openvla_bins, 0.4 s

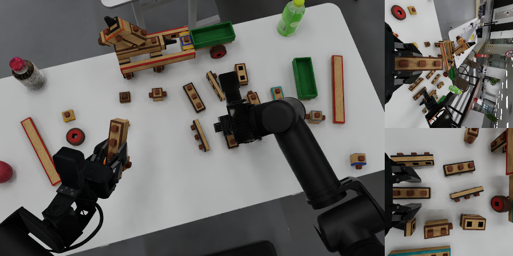R 106 -10 1045, -7 3 100, 97 -24 7, 49. L -174 44 824, 33 -65 69, 94 23 -23, 31. Camera 1045, 0 -28 -96

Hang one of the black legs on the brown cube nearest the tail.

127 128 140 128 128 128 119 128 128 128 128 128 128 0
